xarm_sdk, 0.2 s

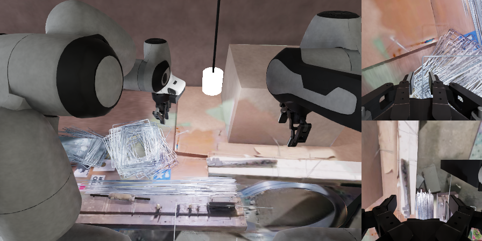R 335 -257 313, 3 -2 -100, -100 1 -3, 85. L 555 129 166, 0 0 -100, -94 35 0, 26. Camera -122 22 792, 73 4 -69, 3 -100 -3
right.set_servo_cartesian([335.4, -257.0, 312.7, -178.3, -0.9, -90.6])
right.set_gripper_position(850)
left.set_servo_cartesian([554.8, 129.1, 166.4, -179.9, -0.1, -110.3])
left.set_gripper_position(258)

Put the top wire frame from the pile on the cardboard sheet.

left.set_servo_cartesian([552.1, 129.7, 152.1, -179.9, -0.2, -110.0])
left.set_gripper_position(257)
